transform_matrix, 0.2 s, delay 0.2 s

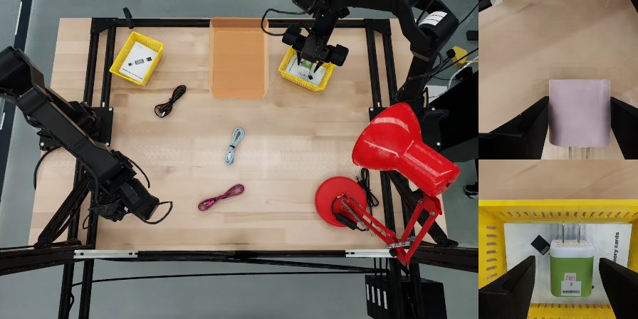R 191 -199 66, -31 14 -94, 44 90 -1, 47. L -235 328 37, -35 18 -92, 44 90 0, 43. Camera -312 15 953, 22 -1 -97, 0 -100 1
right matrix: -0.842 0.440 -0.311 0.191 0.417 0.898 0.139 -0.199 0.341 -0.012 -0.940 0.066; gripper: 0.047
left matrix: -0.823 0.444 -0.355 -0.235 0.408 0.896 0.176 0.328 0.396 0.000 -0.918 0.037; gripper: 0.043

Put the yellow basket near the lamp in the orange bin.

right matrix: -0.900 0.435 0.027 0.167 0.427 0.867 0.258 -0.255 0.089 0.244 -0.966 0.086; gripper: 0.034
left matrix: -0.913 0.174 -0.369 -0.154 0.155 0.985 0.080 0.297 0.377 0.016 -0.926 0.079; gripper: 0.031
